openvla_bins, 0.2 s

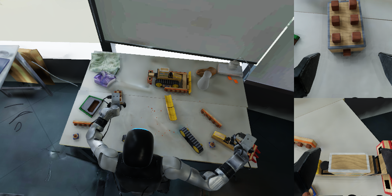R 524 233 991, 48 -31 82, 81 52 -27, 81. L -198 37 1205, -5 -24 97, 100 1 5, 82. Camera 1107, 0 -51 -86

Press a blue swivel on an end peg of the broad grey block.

128 128 128 128 128 128 253 127 128 129 126 129 122 254
